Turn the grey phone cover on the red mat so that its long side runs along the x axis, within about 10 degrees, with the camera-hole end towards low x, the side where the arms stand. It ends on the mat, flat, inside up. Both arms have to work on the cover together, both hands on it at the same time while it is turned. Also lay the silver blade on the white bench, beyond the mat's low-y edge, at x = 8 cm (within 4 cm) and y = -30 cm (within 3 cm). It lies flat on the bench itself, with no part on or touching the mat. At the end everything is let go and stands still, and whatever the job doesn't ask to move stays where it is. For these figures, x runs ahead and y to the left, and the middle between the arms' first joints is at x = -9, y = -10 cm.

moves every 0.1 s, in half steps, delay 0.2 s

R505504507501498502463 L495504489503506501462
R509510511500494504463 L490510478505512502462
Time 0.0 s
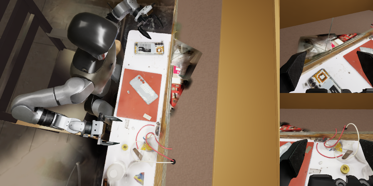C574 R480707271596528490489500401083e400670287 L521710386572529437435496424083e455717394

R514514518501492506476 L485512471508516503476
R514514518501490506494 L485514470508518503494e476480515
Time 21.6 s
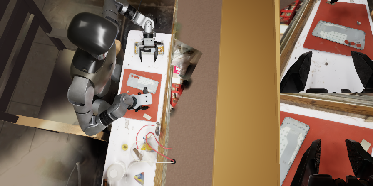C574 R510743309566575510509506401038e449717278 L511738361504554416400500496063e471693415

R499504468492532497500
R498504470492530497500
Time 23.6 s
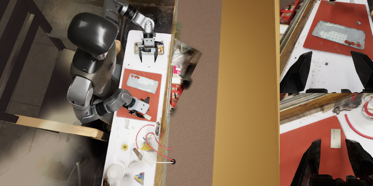C574 R507748297561572468452501412038e441722292 L511738361504554416400500496063e471693415

R498500494
R498500494
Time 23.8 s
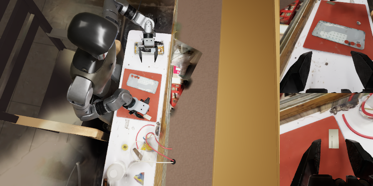C574 R507748296560572466451500413038e441723294 L511738361504554416400500496063e471693415

R498500496
R498500496
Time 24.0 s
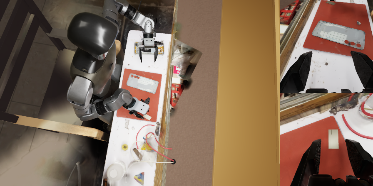C574 R507748296560572465451499413038e441723294 L511738361504554416400500496063e471693415

hold
hold
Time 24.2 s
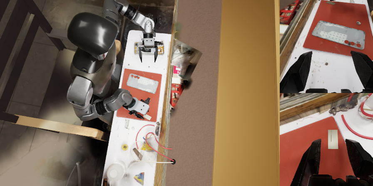C574 R507748296560572465450499413038e441723294 L511738361504554416400500496063e471693415

hold
R500506500
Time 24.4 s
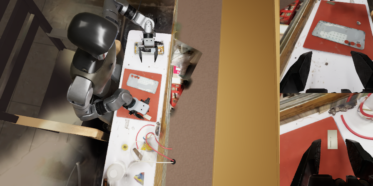C574 R507748296560572464450498413038e441723294 L511738361504554416400500496063e471693415

R499512498
R499514498
R502514499
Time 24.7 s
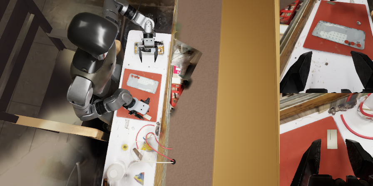C574 R507748296560572464450498413038e441723294 L511738361504554416400500496063e471693415

R501514497
R501512497
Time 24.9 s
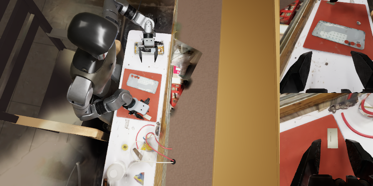C574 R507749296560572464450498413038e440723294 L511738361504554416400500496063e471693415

R499512498
R499512498
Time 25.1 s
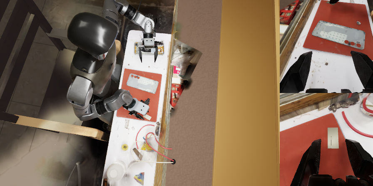C574 R507751296560572464450498413038e440723294 L511738361504554416400500496063e471693415

R499512498
R501512497
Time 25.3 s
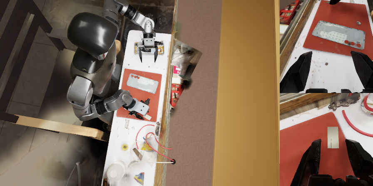C574 R507752296560572464450498413038e440723294 L511738361504554416400500496063e471693415

R501512497
R499512498
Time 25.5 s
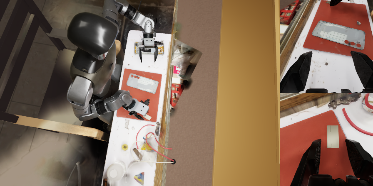C574 R507753296560572464450499413038e439723294 L511738361504554416400500496063e471693415

R500500500500500500500
R500500500
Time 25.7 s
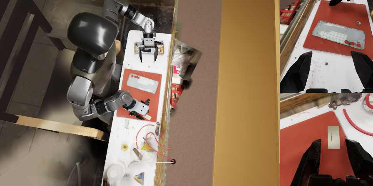C574 R508753296561571464450499414038e439723294 L511738361504554416400500496063e471693415

hold
hold
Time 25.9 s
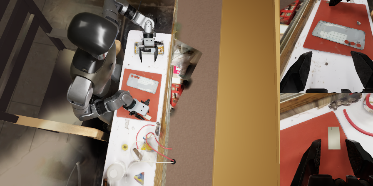C574 R508753296561571464450500414037e439723294 L511738361504554416400500496063e471693415

R499502498500500500488
R499504498500500500488
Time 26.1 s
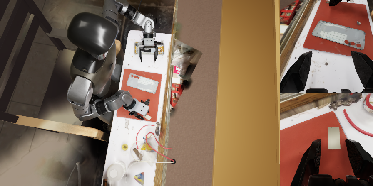C574 R508753296561571464450499414037e439723294 L511738361504554416400500496063e471693415

R498502496500502500468
R497504499500502500473
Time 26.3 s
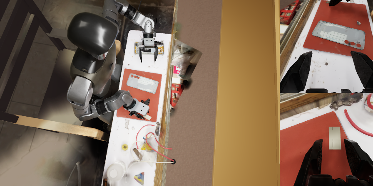C574 R508753296561571465450500413030e439723294 L511738361504554416400500496063e471693415

R497504497498502501483
R497502497498500501483
